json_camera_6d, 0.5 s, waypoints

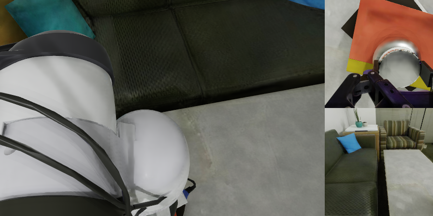R -53 251 971, 2 52 85, -89 40 -22, 63. Camera 1093, 0 -56 -83
{"arm": {"position": [-0.053, 0.251, 0.971], "rotation": [0.456, 0.755, -0.472, -0.890, 0.401, -0.218], "gripper": 0.063}}

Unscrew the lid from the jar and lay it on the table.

{"arm": {"position": [-0.055, 0.259, 0.971], "rotation": [0.468, 0.750, -0.468, -0.884, 0.405, -0.235], "gripper": 0.046}}
